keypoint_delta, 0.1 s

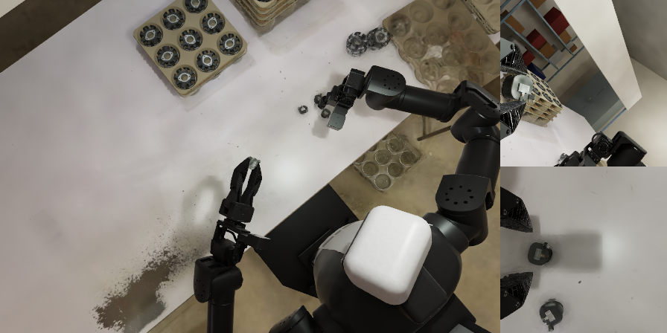R 312 1080 342, 0 100 0, -94 0 35, 51. L 5 791 96, 30 -4 95, 67 72 -18, 32. Camera 1141, 0 99 11, 100 0 0

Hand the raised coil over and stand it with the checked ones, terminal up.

R498499499504500499496500502 L500500500493492502508508498
